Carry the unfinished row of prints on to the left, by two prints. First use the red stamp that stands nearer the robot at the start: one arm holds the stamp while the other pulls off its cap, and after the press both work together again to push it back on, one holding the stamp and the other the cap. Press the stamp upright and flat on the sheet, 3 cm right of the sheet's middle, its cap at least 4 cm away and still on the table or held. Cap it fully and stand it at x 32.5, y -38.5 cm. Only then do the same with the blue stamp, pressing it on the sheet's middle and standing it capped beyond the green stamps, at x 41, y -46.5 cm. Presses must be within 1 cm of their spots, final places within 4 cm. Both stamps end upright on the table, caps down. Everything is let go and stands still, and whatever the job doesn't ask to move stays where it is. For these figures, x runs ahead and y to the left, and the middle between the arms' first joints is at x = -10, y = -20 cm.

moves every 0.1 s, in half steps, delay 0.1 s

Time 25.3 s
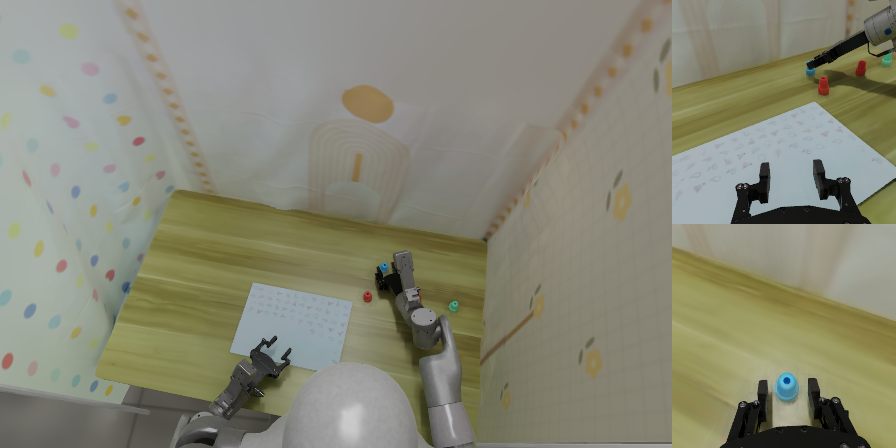C565 R539817363475557578595500530037e570778231 L468807306560524576578500438042e423749189

R495506512e513498515
R501504510
R500504508500500500495
R498504508500500500495
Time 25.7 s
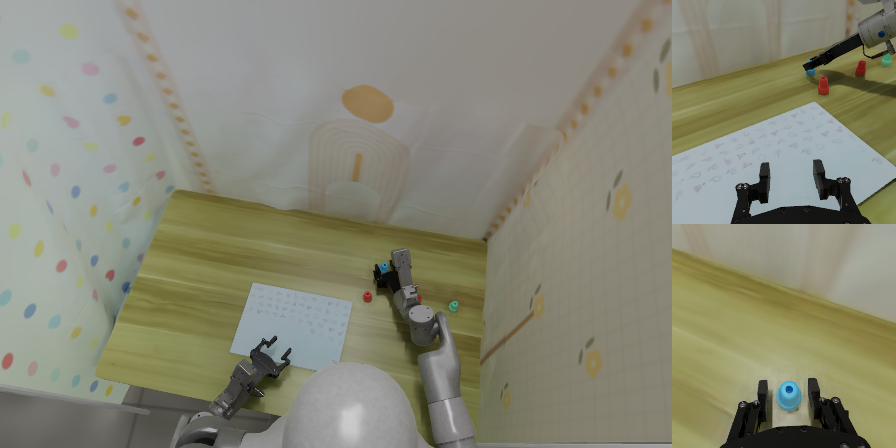C565 R538819365475557578595500530037e571778234 L468807306560524576578500438042e423749189

R498502504500500500464
R496498502500500500466
R498500500500500500479
R498500500500500500484
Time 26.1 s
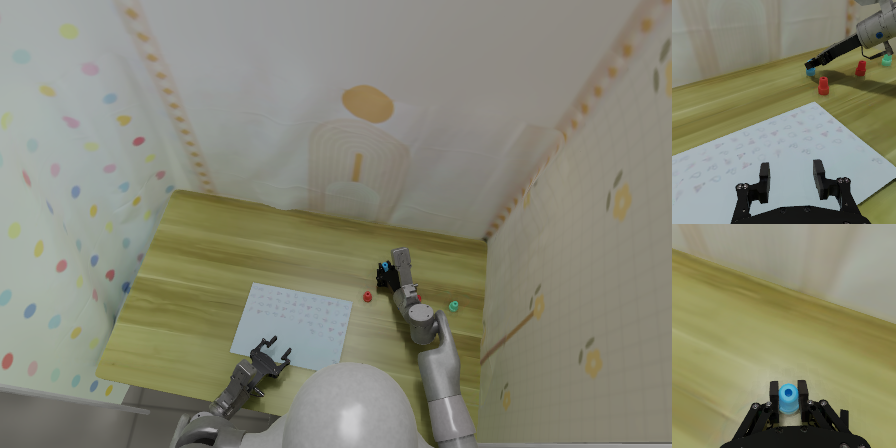C565 R538819365475557578595500530017e571778235 L468807306560524576578500438042e423749189

R498500500500500500484
R498500500500500500484
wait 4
R490476493
R479452485500496500490
R456454474502488502490
R446472465500480500490
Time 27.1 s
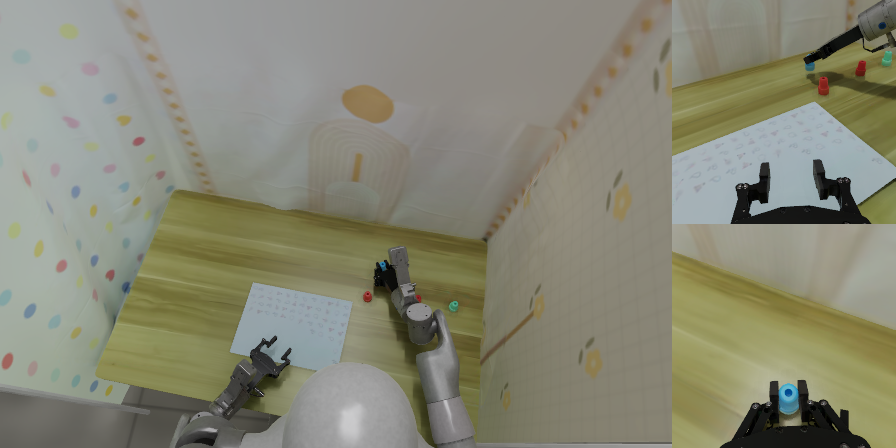C565 R534813364473557578595500532017e571778234 L468807306560524576578500438042e423749189

R441490457498478500490
R443492457500480500490
R441496455500482500490
R439496457500482498490
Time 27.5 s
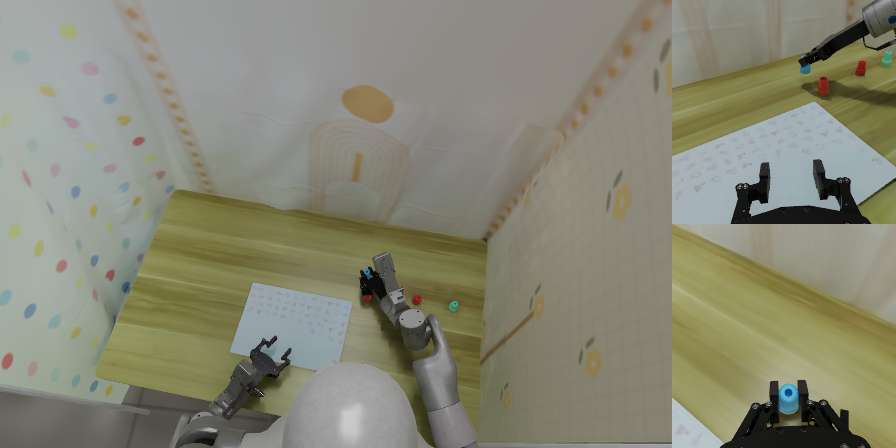C565 R522810356462556574589500545017e573778231 L468807306560524576578500438042e423749189

R439496457500480498490
R439496455500480500490
R441496457500482500490
R439496457500482500490
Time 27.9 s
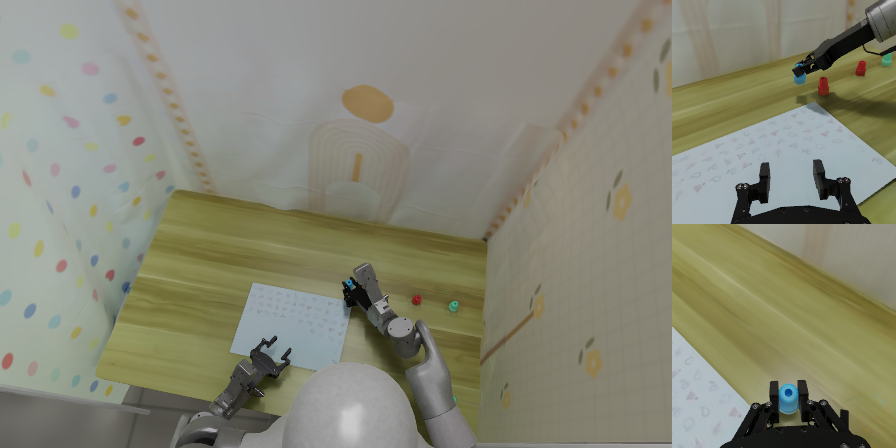C565 R510809348453556568582500557017e574777230 L468807306560524576578500438042e423749189

R439494457500480500490
R439496455498480500490
R441494457500482500490
R440492459500482500490
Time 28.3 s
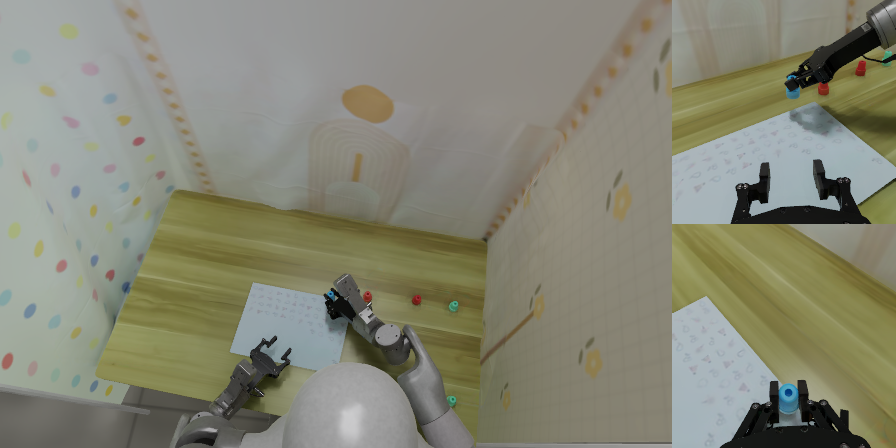C565 R497808339445557561574500567017e575777230 L468807306560524576578500438042e423749189

R440492459500480500490
R440492459500480500490
R444492463500482500490 L501502518500498500500
R452492469500486500490 L502504532
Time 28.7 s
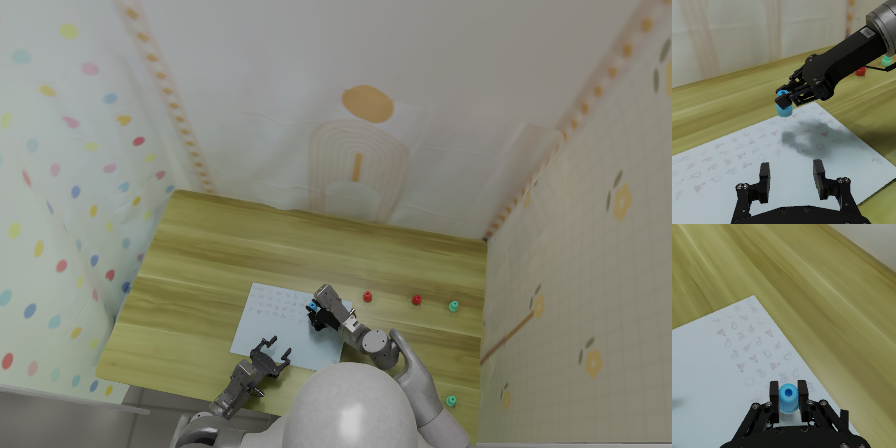C565 R484807330436557552563500577017e574777232 L468808307560525576579500438042e423750190

R461492476500490500490 L504502536500496500500
R477496485500494500490 L503500522
R481496487500494500490 L505500518
R481498487500494500490 L503500520
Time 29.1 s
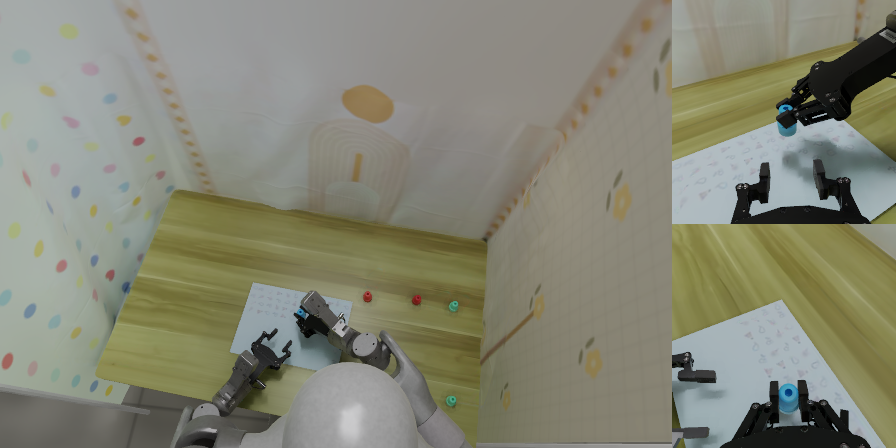C565 R479806327434557549560500580017e574777233 L468808311558525577580500440042e424753192

R479498487500494500490 L503500520500498500500
R483498489500494500490 L503500516
R485498491 L503500514
R487498491500496500490 L503502514502498500500
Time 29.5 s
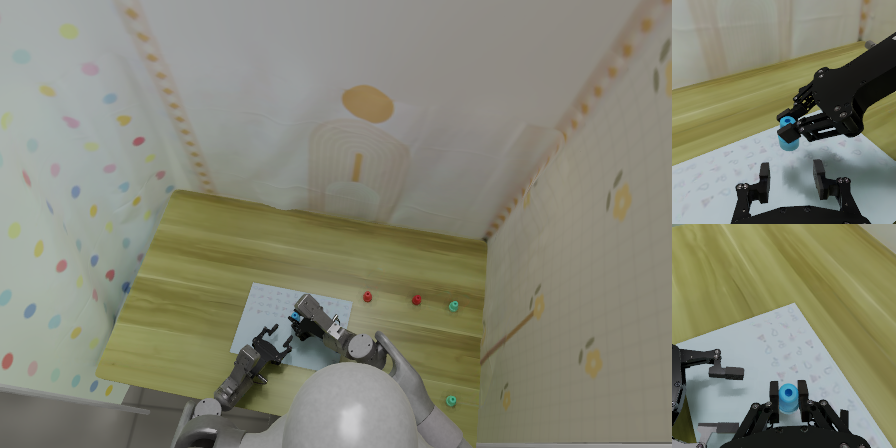C565 R475805324432557546556500583017e573778234 L469808314558525578580500440042e424755194

R487498491 L503502514
R487498491500496500490 L503500514
R492500494 L503500510
L502500504
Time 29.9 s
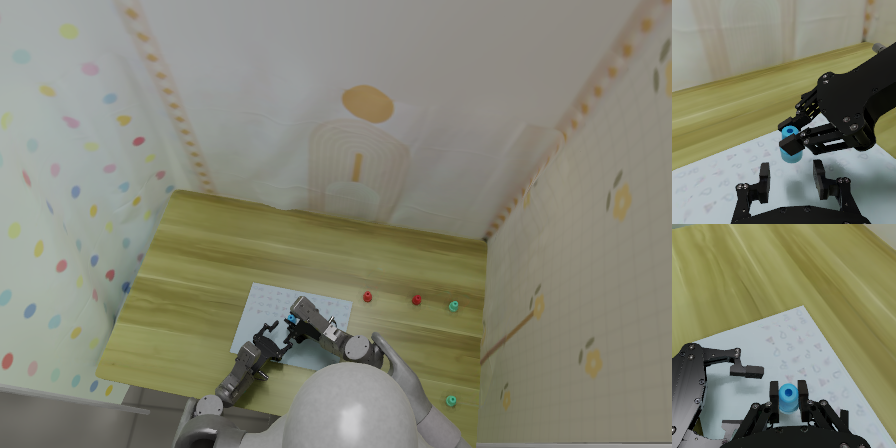C565 R473805323431557545555500584017e573778234 L469809316557524578581500441042e425756195

hold
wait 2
L515506517
L528514532
L528510536500498500496
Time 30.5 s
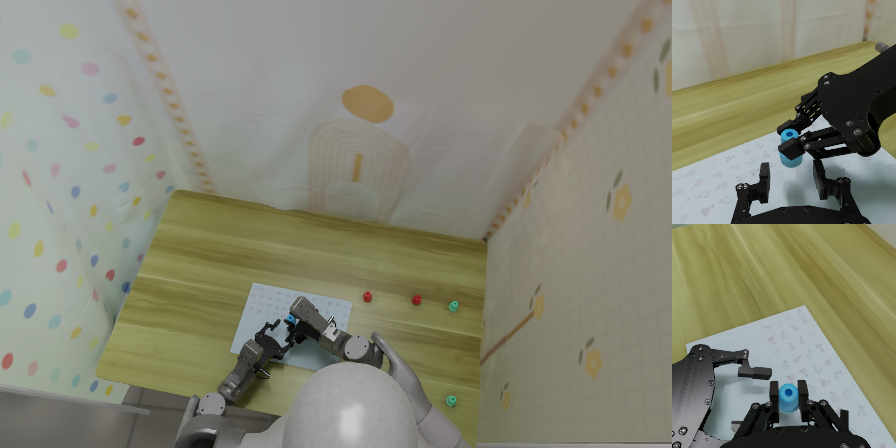C565 R473805323431557545554500584017e573778235 L471810318557525578581500441042e425758196

L522508531
L513504517500500498493
L507502510500500498495
L502500504500500500462
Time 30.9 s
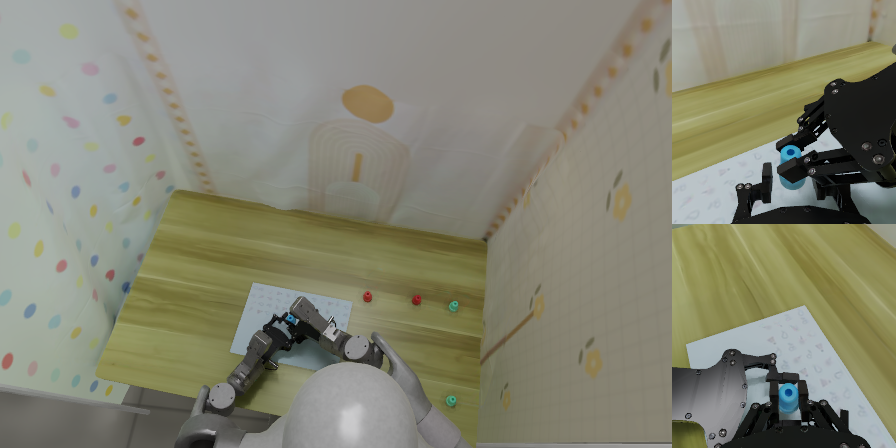C565 R473805323431557545554500584017e573778235 L474811323557525579581500442036e427762200

L502498502500500500465
L500498502500500500477
L500498502502500500477
L500498502502500500477
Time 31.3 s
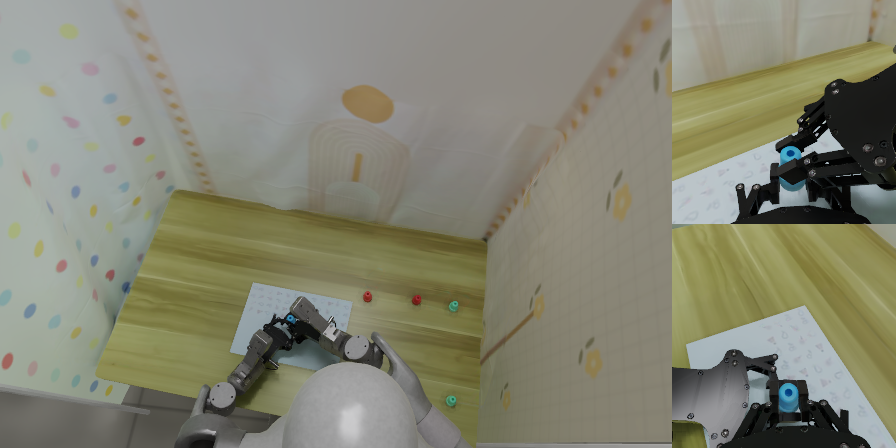C565 R473805323431557545554500584017e573778235 L474811323557525579581500442023e427762200

L500506500
L500514500
L500520500
L500522500
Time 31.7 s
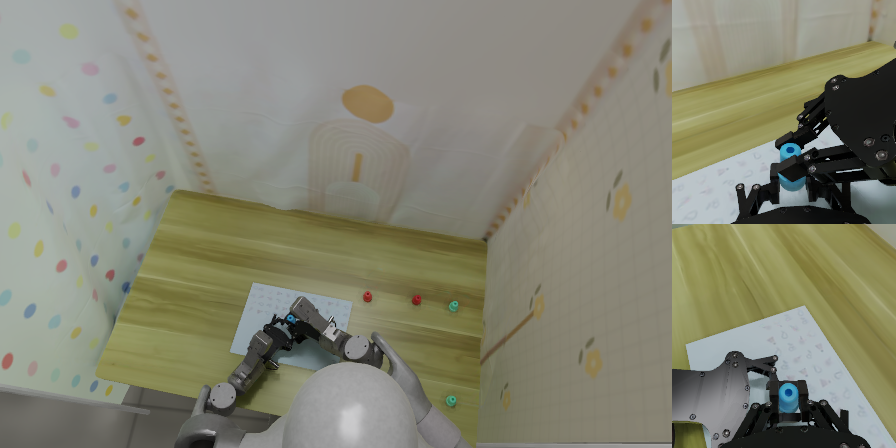C565 R473805323431557545554500584017e573778235 L474813323557524579581500442023e428763201

L502520500
L502518500
L487510483
L472502464
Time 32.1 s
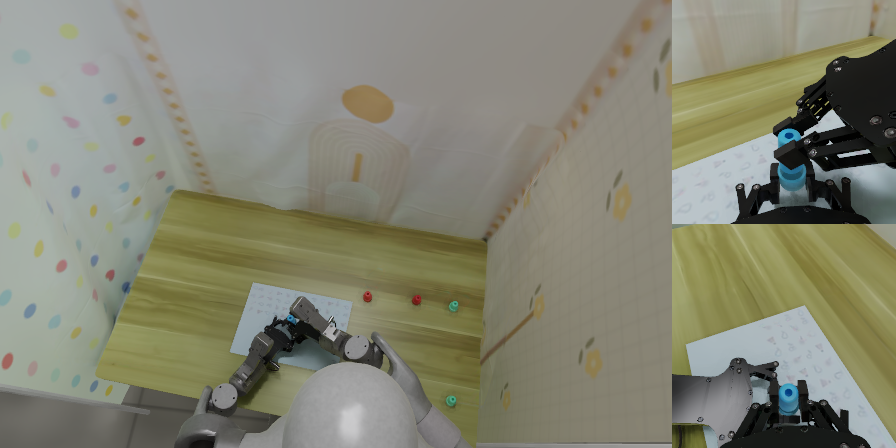C565 R473805323431557545554500584017e573778234 L474816323557524579581500442023e428763201

R500522500 L463504450
R498546500 L465502448
R500564498 L465502448
R498564498 L465502450
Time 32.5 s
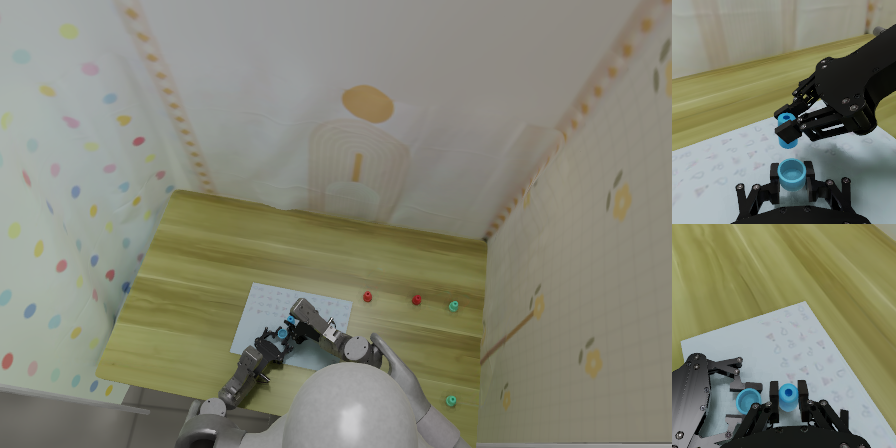C565 R472811323431556545554500584017e572778234 L468816314557524579581500442023e426758197

R498548498 L478502469
R498532498 L491504486
R500520498
R502518498
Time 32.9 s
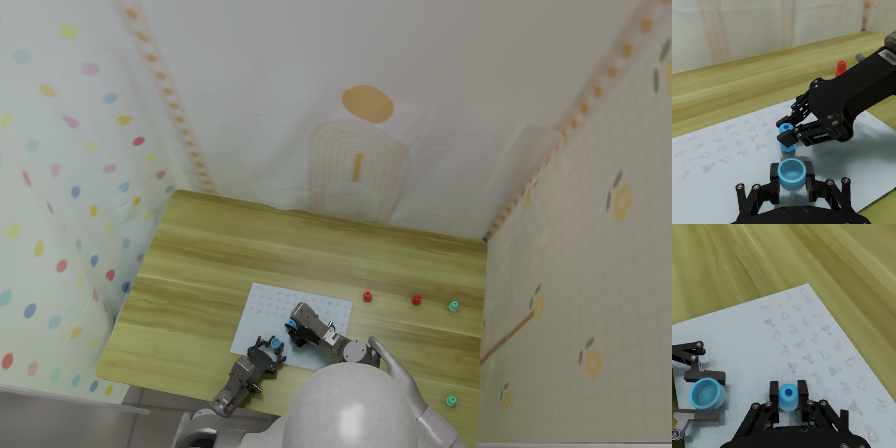C565 R472819323431557545554500584017e572778233 L464817310557524579581500442023e424755194

R502512498
R504510496
R504510496
R504510496
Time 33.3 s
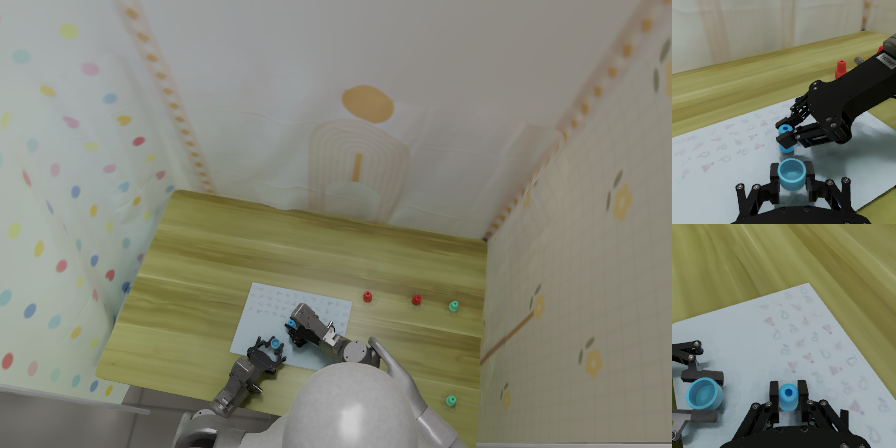C565 R472820323430556545554500584017e572778233 L464817309557524579581500442023e424755194

R504482498 L505500514509500514490
R504456498 L509498525517500525490
R500458500 L511492523513500515490
R500460504 L509492518511500511490
R502462502 L507496518511500513490
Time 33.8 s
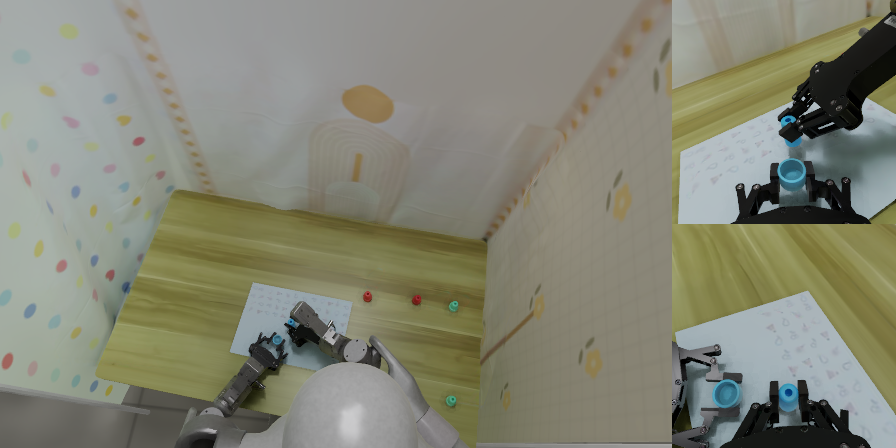C565 R473813322431557545554500584017e572778233 L465817313553525581580516442023e426757194

R500458504 L509494518511500511490
R500466504 L509496516509500510490
R500472504 L509496512508500508490
R500478502 L507496510506500506490
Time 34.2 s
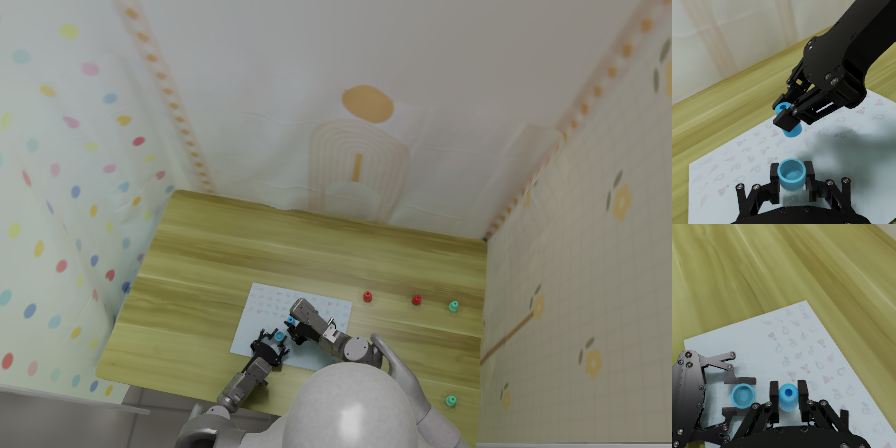C565 R473807322431557545554500584017e573778234 L466817315551524582578525443023e428758195

R498486502 L505498512506500508490
R498494502 L507498516509500512490
R498496502 L509496516511500513490
R498496502 L509496516511500511490
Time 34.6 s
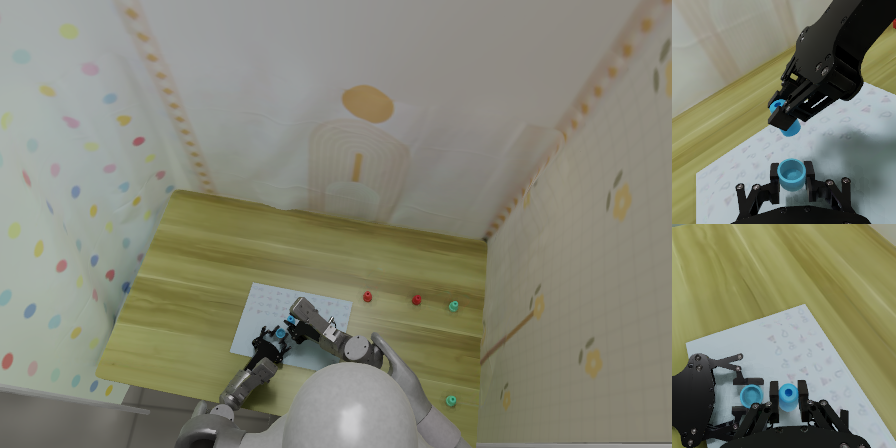C565 R473806323431557545554500584017e573778234 L467817317550524583576534445023e429759196

R498496502 L507496514509500510490
R498496502 L505498510504500504490
L504498506
L504498504
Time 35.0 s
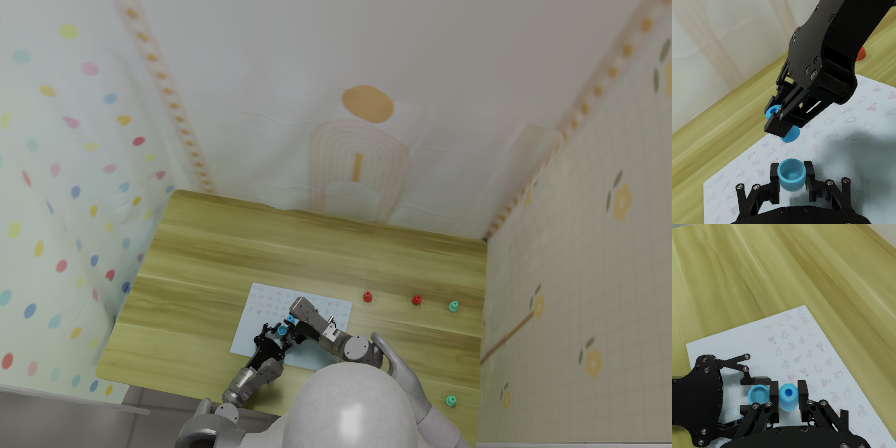C565 R472805323431557545554500584017e572778234 L467817319548523584574540447023e431760197

L504498502
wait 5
L513500519
L522500535
L522498533
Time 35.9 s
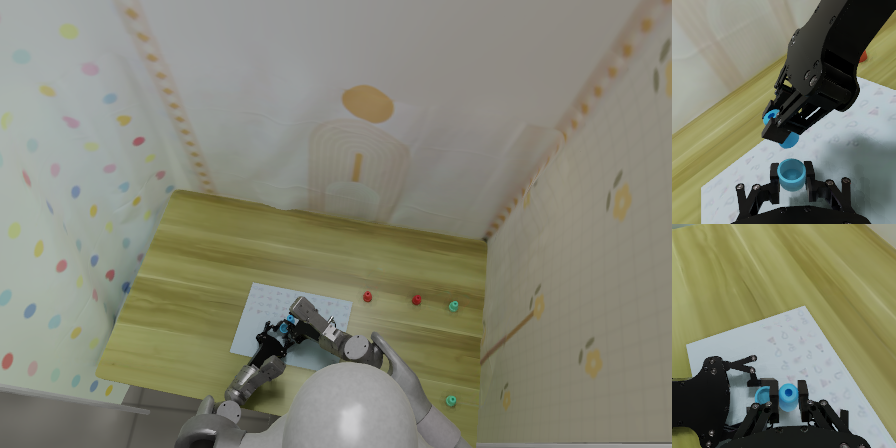C565 R472805323431557545554500584017e572778235 L469817321549523584574540447023e431761198

L513496519
L509492512
L506490506
L504488502
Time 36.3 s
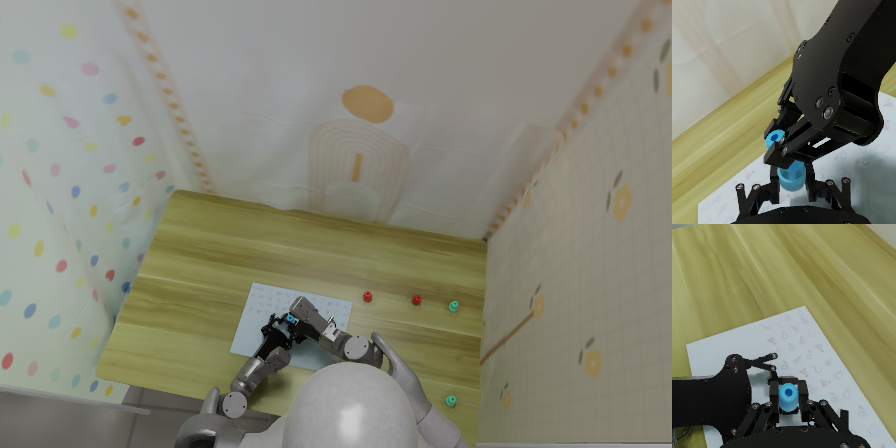C565 R472805323431557545554500584017e572778235 L472816325548522585574540447023e432764200

L504492498
L506496494e490494497
L506498492e488494497
L508498492
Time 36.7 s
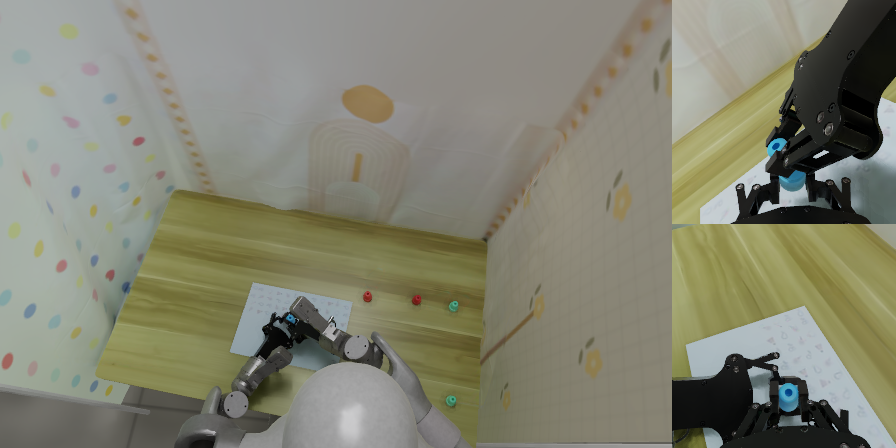C565 R472805323431557545554500584017e572778235 L473814325548522585574541447023e432763200

L506496494491500488490
L504496494483500475490
L504494494478502469490
L502494496478502469490
